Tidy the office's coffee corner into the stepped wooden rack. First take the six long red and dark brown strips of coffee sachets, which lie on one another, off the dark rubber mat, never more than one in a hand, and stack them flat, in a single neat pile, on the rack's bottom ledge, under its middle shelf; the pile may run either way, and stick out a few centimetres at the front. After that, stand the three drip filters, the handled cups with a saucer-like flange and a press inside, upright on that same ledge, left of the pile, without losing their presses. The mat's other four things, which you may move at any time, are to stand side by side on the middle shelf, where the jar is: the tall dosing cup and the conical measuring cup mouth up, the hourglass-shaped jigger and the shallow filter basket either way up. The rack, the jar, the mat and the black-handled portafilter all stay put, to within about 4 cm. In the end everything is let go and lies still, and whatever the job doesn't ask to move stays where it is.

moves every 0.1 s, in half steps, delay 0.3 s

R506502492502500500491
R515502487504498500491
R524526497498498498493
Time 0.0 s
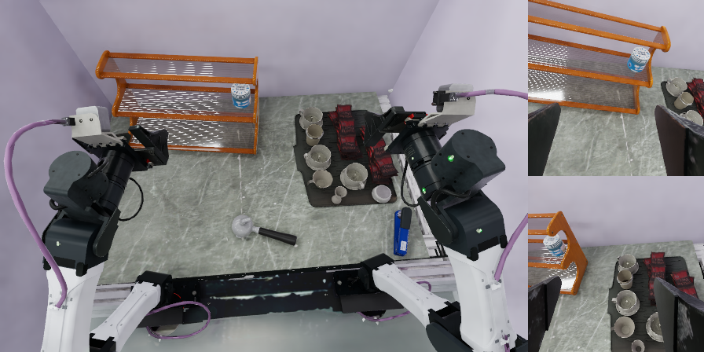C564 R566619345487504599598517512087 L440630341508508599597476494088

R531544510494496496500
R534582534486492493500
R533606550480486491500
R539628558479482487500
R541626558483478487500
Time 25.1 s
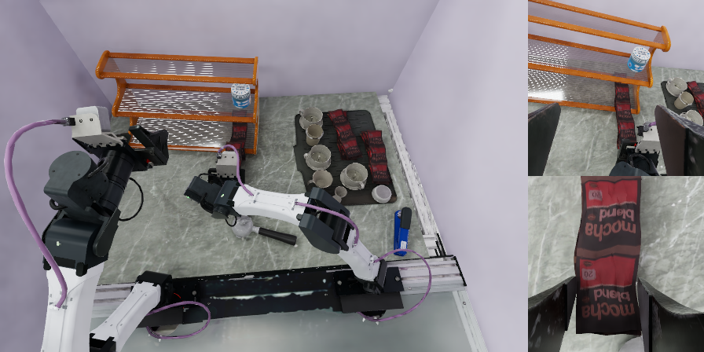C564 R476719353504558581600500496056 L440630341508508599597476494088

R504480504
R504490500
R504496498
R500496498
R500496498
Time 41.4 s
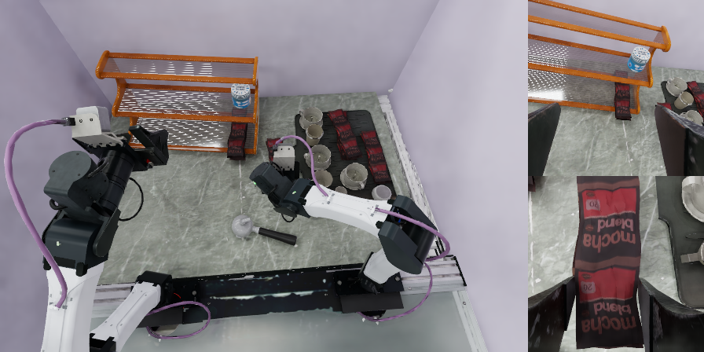C564 R509712354500560580600500501057 L440630341508508599597476494088

R401500514512516495490
R423494514510514493490
R439490512512514493490
R467486510511512491490
R487482509513512491490
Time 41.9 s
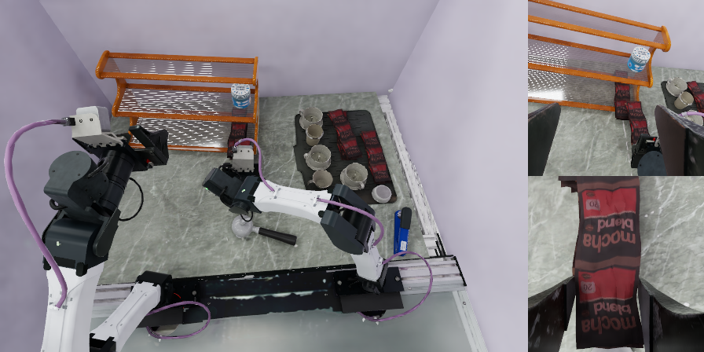C564 R481716356500560580600504497057 L440630341508508599597476494088

R506480508511510489490
R514478509513510489490
R516480509513510489490
R513482511513508491490
R514482509513508491490
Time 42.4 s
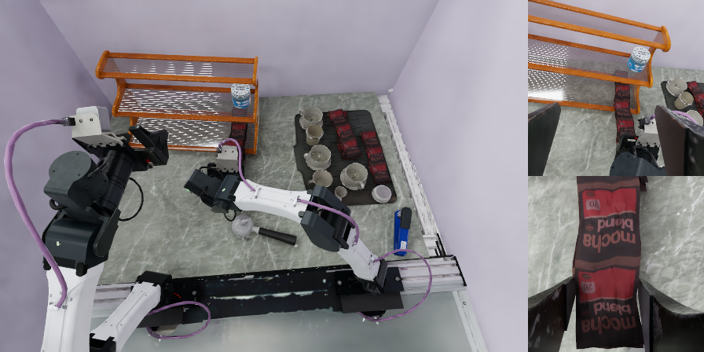C564 R475716356501560580600504495057 L440630341508508599597476494088

R512482509513508491490
R512484509510506493490
R510486509508506494490
R510492507506504494490
R508494504
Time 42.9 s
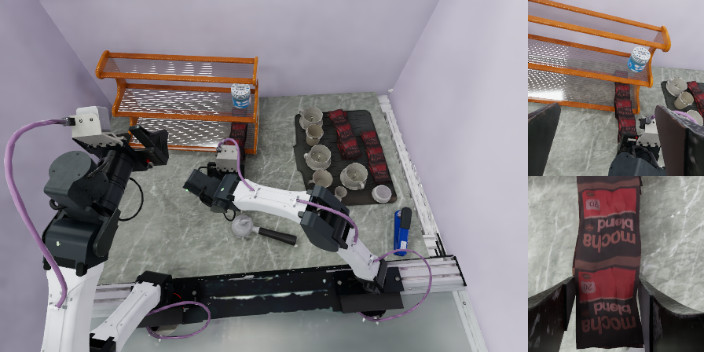C564 R475715357504557582600502494057 L440630341508508599597476494088

R504498502
hold
hold
hold
hold
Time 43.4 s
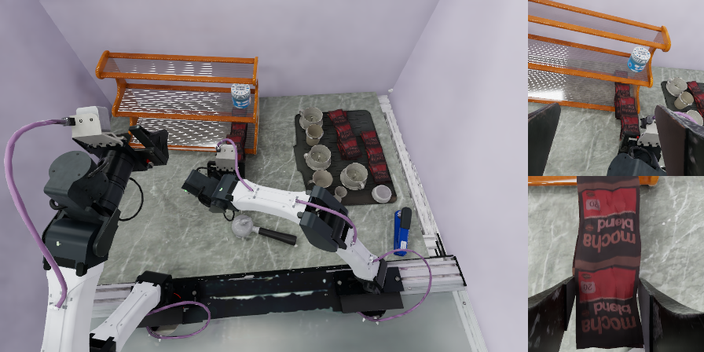C564 R477714358507555583600500492057 L440630341508508599597476494088

R498508506
R497514514
R498522532500500500490
R497526550
R498526576502502500490
R500522602
R499514626504502504490
R496508636504498506490
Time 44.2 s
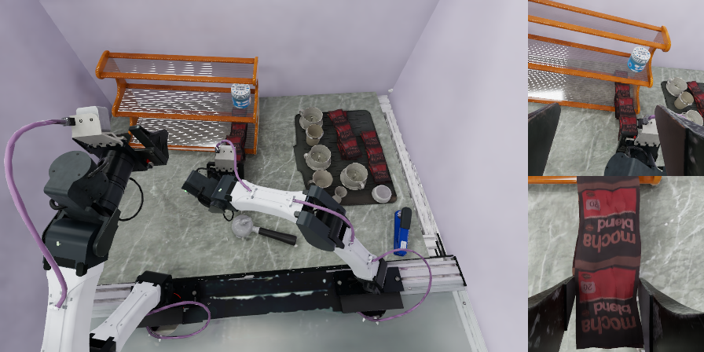C564 R477719362509554583600497491057 L440630341508508599597476494088

R492502634502496506490
R486498629500492508490
R483498611500490508490
R485502593498488508490
R486506569498488506490
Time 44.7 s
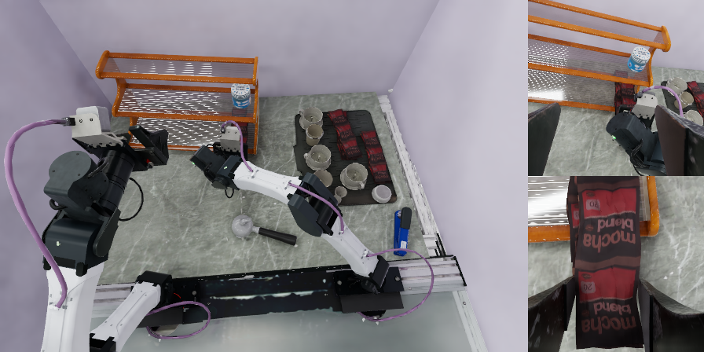C564 R479721384514552584599496485057 L440630341508508599597476494088

R483506555498488508490
R484510535496488508490
R483512525498488508490
R483508517498490508490
R485508515498490508490
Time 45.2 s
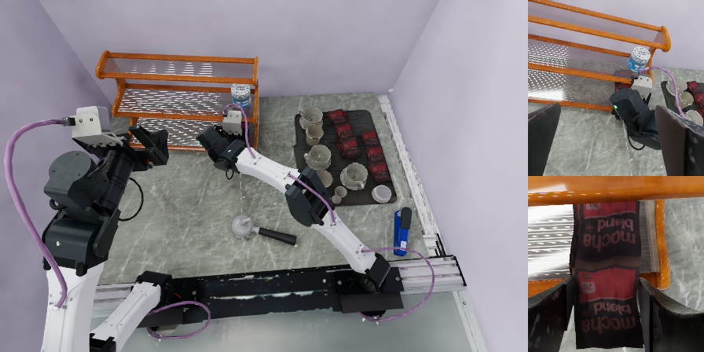C564 R479723397513552585599496487057 L440630341508508599597476494088

R487508513498492508490
R487508513498492508490
R487508513498492508490
R487508513498492508490
R489508511498492508490
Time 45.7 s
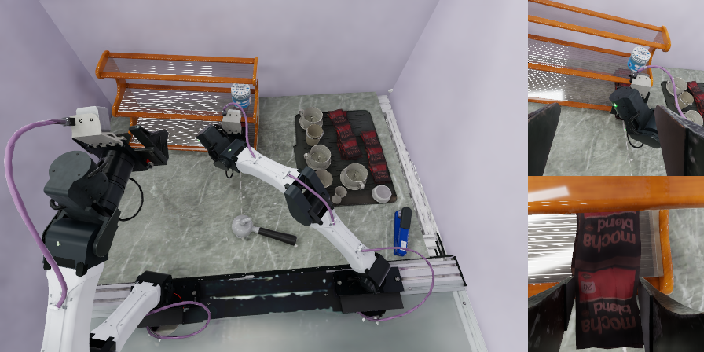C564 R479723398513551585599496487057 L440630341508508599597476494088

R494506508498494506490
R496508504
R498506498
R498506496
R500506494
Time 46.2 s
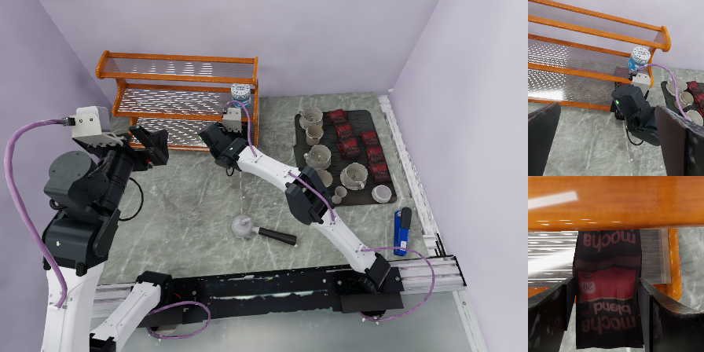C564 R477724400508552585600500491057 L440630341508508599597476494088

R500504494
R502504494
R502504494
R502502494
R502502494
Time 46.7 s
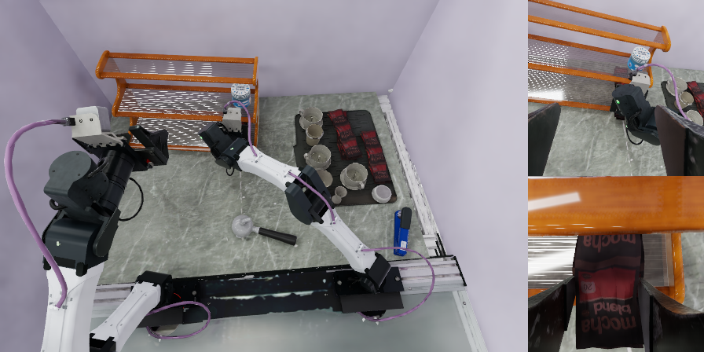C564 R477724400507552585600501491057 L440630341508508599597476494088

R502502494
R502502494496500498522
R502502496496500498522
R502502494496500498520
hold
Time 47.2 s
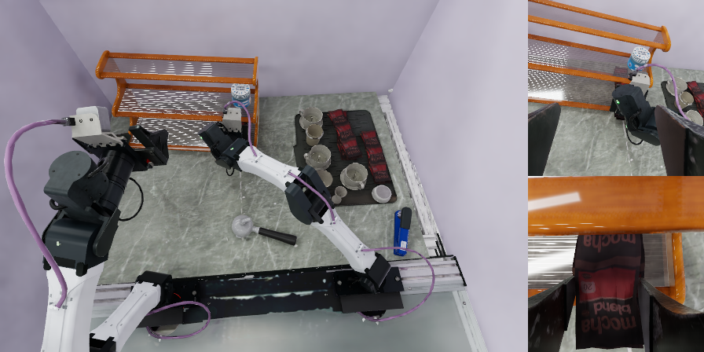C564 R477724400507552585600501491067 L440630341508508599597476494088

R498470496504502504500
R496444496508502508500
R501430488508502508500
R507414482508500508500
R521392477508498506500
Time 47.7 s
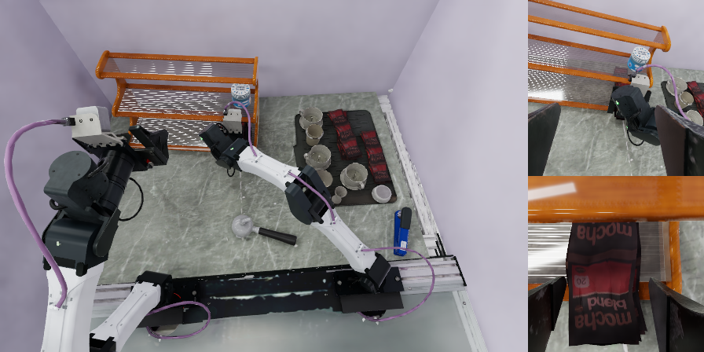C564 R478726399508554584600499491078 L440630341508508599597476494088

R531374476508496506500
R551356481508494506500
R567348486508492506500
R590342497506488502500
R609340512506488502500
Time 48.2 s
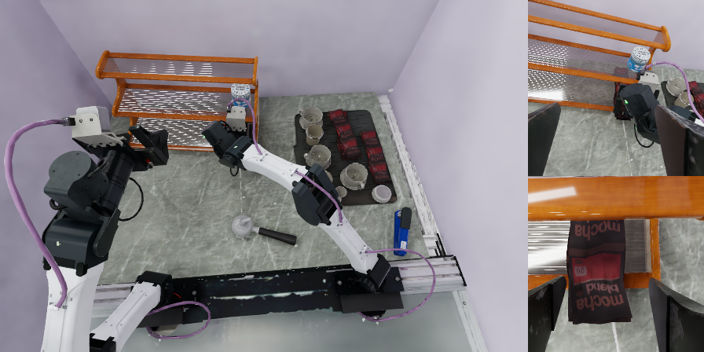C564 R482714395507554584600500492078 L440630341508508599597476494088

R627358521506486500500
R633382520504484498500
R633424514502480496500
R625450513504478496500
R628490511506476498500
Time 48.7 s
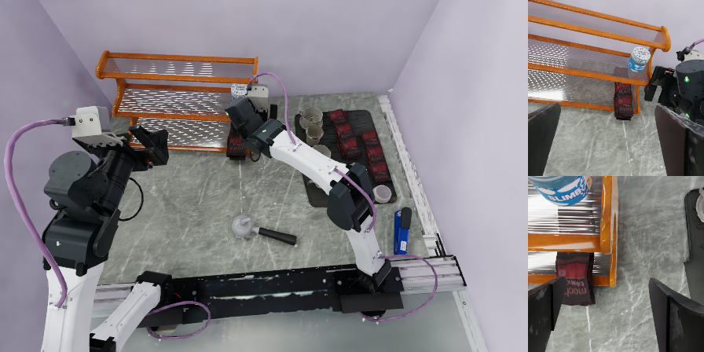C564 R503689395502553585600502496078 L440630341508508599597476494088

R629512516508474500500
R633528520512472503500
R633530526516472505500
R632540532518470505500
R630548536518470505500
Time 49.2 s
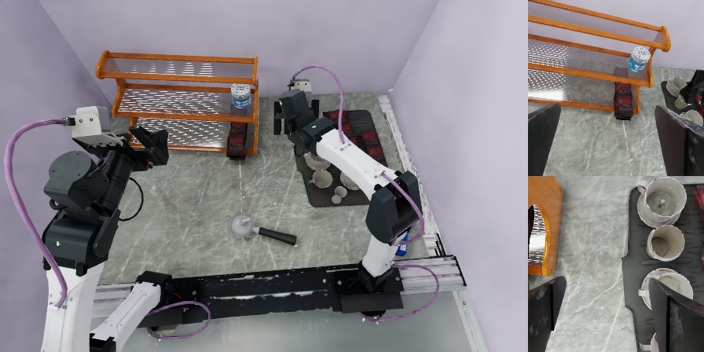C564 R533694393498560580600499504078 L440630341508508599597476494088

R628544538520470505500
R626538537522470505500
R612528539524470503500
R598524540526472502500
R572524538522472499500
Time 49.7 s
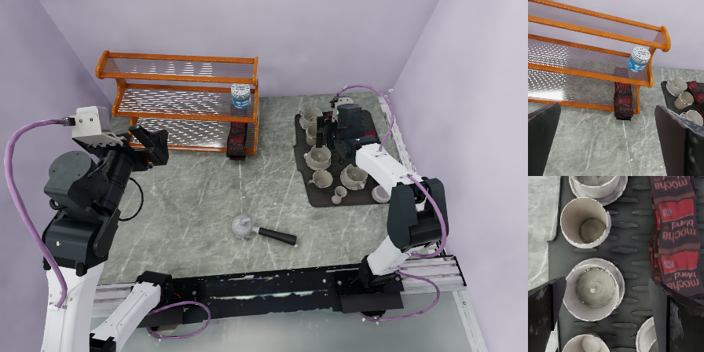C564 R569713394490563577599502510078 L440630341508508599597476494088

R554532531518476499500
R533520526516478497500
R517508523518482497500
R505496522518486497500
R499490520516490497500
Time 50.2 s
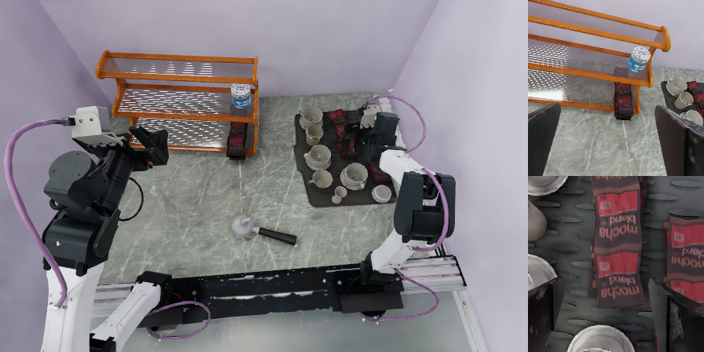C564 R584721396484560578598504517078 L440630341508508599597476494088

R501490518514492497500
R503492516512494497500
R503494516510494499500
R503494514510494499500
R503494512508496498500
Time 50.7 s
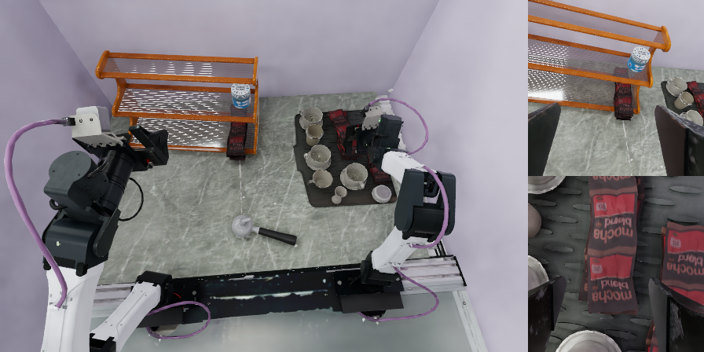C564 R584721397481558579598503521078 L440630341508508599597476494088

R503494510506498498500
R500494506
hold
hold
hold
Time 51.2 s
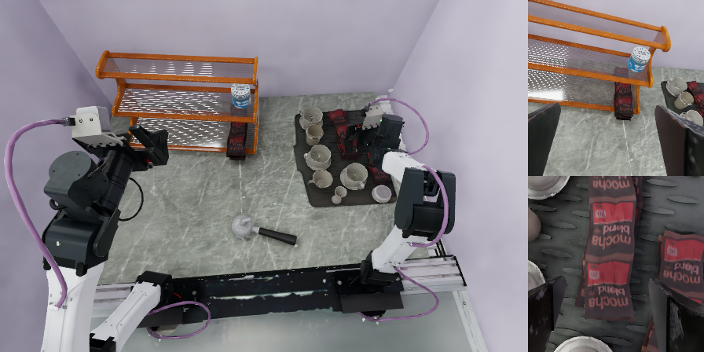C564 R584720399480554581597501523078 L440630341508508599597476494088

hold
R500510498
R498520498
R498532498
R498542498
R498544500
R498542502
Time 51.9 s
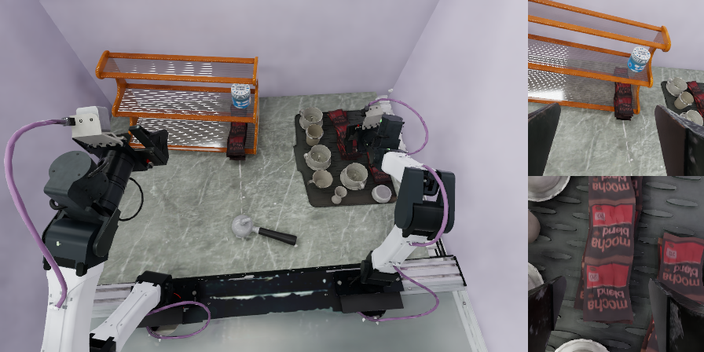C564 R584722399480555581597501523078 L440630341508508599597476494088

R498534504
R498528506
R498516508
R498506508
R498498506
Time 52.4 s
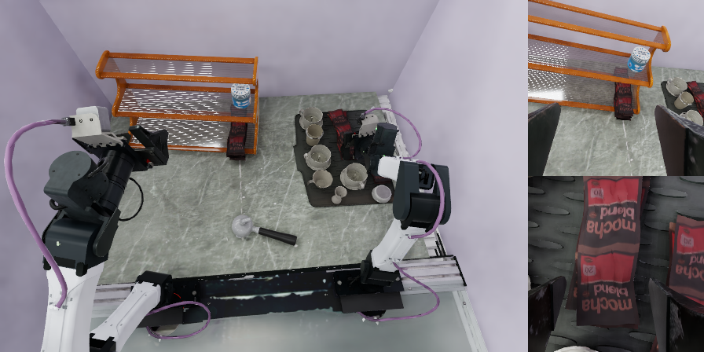C564 R584732398480556580597502523078 L440630341508508599597476494088

hold
hold
hold
hold
hold
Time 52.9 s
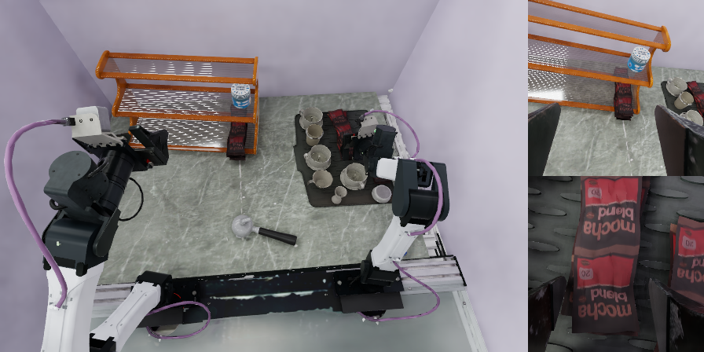C564 R584732399480555581597501524078 L440630341508508599597476494088

R498502500500500500461
R500502500500500500461
R502500500500500500471
R502500500500500500483
R500480502504500500483
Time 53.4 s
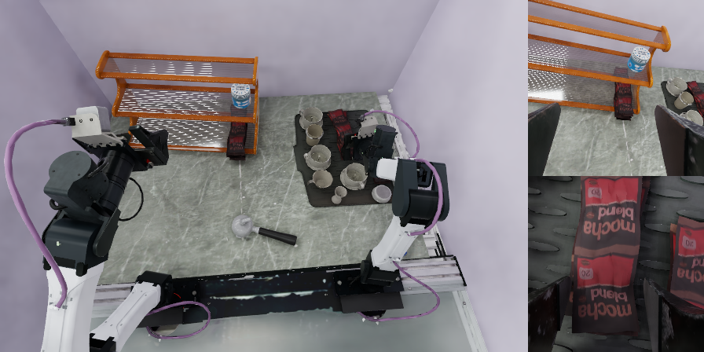C564 R584732399480554581597501524057 L440630341508508599597476494088

R500460504506500498483
R500444504506500498490
R500430504506500498490
R502410502506500498490
R502390506508500498490
R492372504510502499490
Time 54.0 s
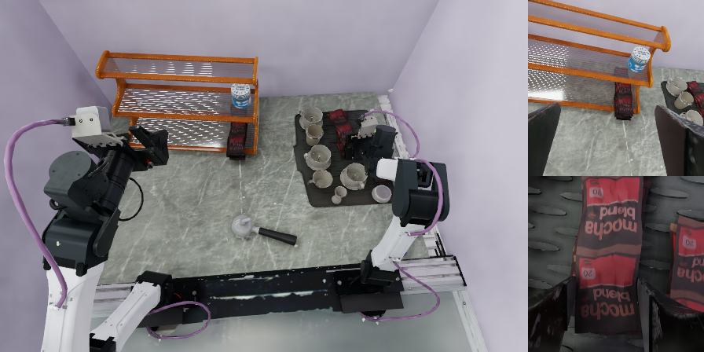C564 R584732398480555581597502524057 L440630341508508599597476494088

R482360501512504499490
R459362482512506499490
R438372464512506501490
R417388441508510502490
R406406420506514502490
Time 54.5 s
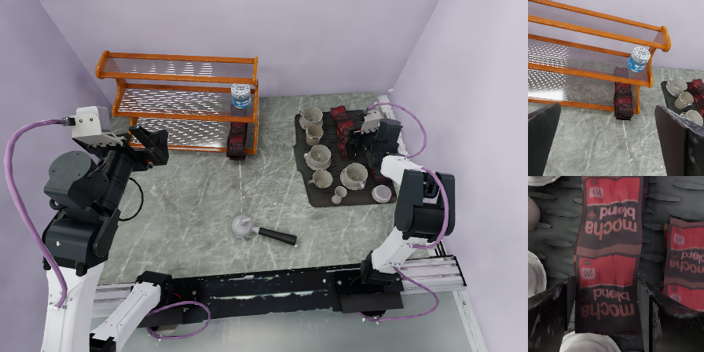C564 R582719395481556581597501522057 L440630341508508599597476494088

R396436400500520504490
R392456394498524504490
R392480398494528502490
R396494402494534500490
R397502408496538500490
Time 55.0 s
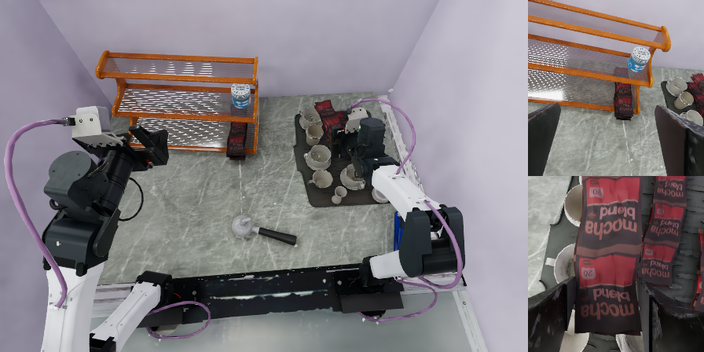C564 R559704381480553582597501523057 L440630341508508599597476494088

R401502410498542498490
R402500422502544498490
R403498438504546498490
R398490464508546500490
R395480476512542503490
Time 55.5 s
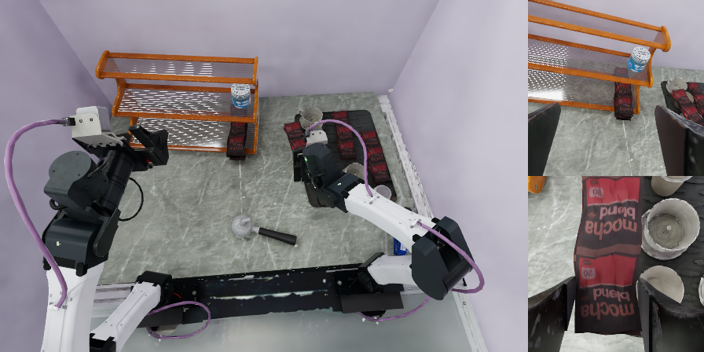C564 R528709358488560579599499516057 L440630341508508599597476494088

R394480492514538503490
R396482500514534503490
R397486510514530501490
R399486514512528499490
R409484517512524499490
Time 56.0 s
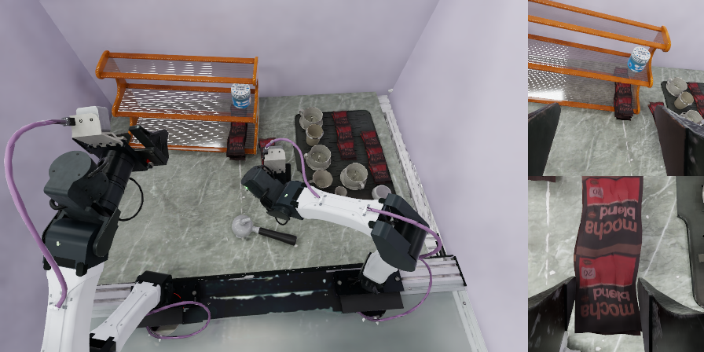C564 R501713352498560580600500503057 L440630341508508599597476494088

R417480515512520497490
R441476513512518495490
R457472512512516493490
R479466509512514493490
R496466508512512493490
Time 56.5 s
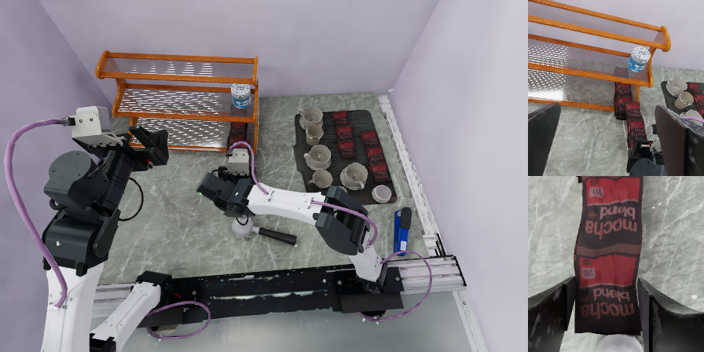C564 R479717353501560580600502497057 L440630341508508599597476494088

R512466505511510491490
R516466507511510491490
R518466507511508491490
R518466507512508493490
R518466507512506493490
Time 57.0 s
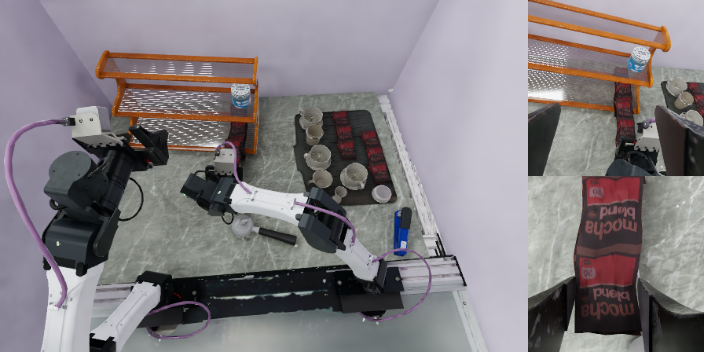C564 R474717354504560580600503493057 L440630341508508599597476494088

R518466507512506493490
R516468507512506493490
R512470507510504497490
R508476506508504498490
R506486504
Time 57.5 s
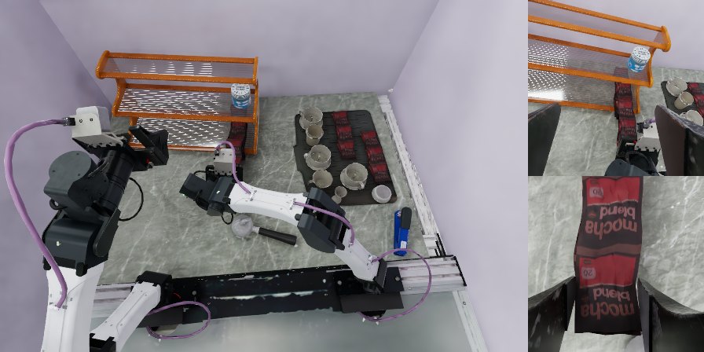C564 R475715354507558581600500492057 L440630341508508599597476494088

R504488502
R500490500
R498492500
R498494500
R498494500
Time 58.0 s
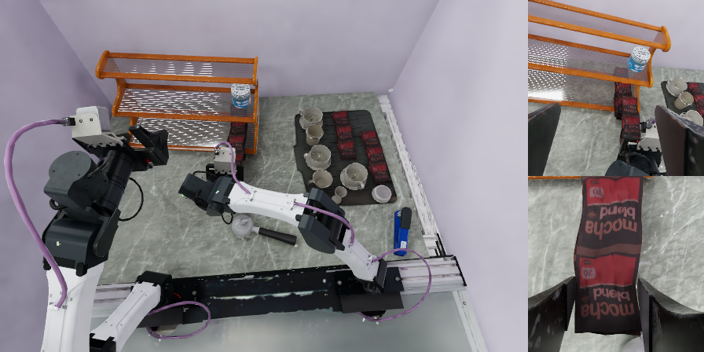C564 R476713355509555583599498490057 L440630341508508599597476494088

R498494500
R498494500
R498494500
R498494500
R498494500
R498494500
R498496500
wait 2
R498504500
hold
R498504500
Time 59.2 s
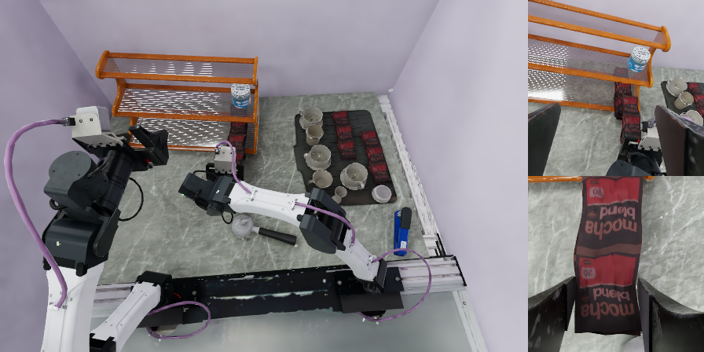C564 R476712355509555583600499490057 L440630341508508599597476494088

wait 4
R498506506
R499510512500498500490
R500516530500496498490
R499520544500494498490
R506528570500494494490
R513534593498494492490
R511538613498494492490
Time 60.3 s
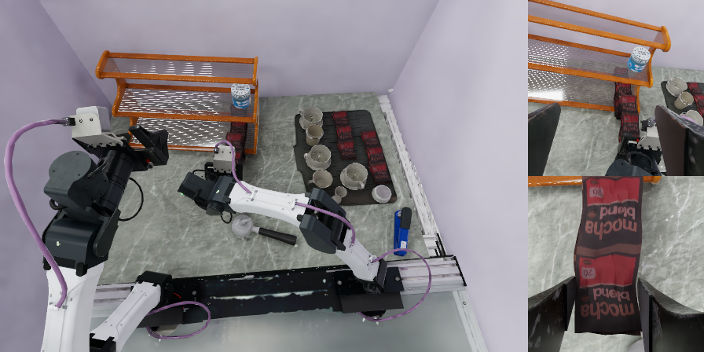C564 R474711356506554584600503492057 L440630341508508599597476494088

R507546625497492490490
R499550626496492492490
R491548624494490492490
R490546606494490494490
R489544593494490494490
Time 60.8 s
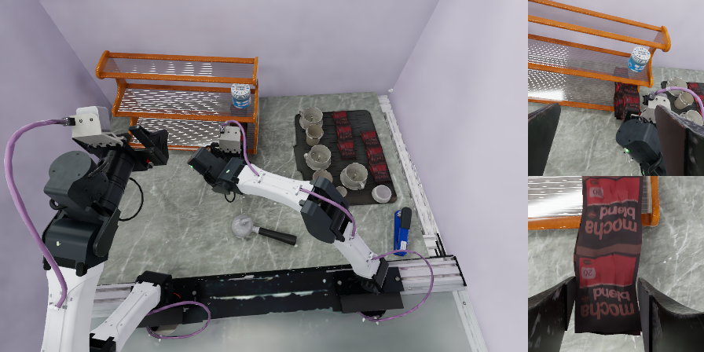C564 R478712379507552585600502491057 L440630341508508599597476494088

R492548570494490494490
R491552552494490494490
R494558530494492494490
R491558520494492496490
R489552513496494498490
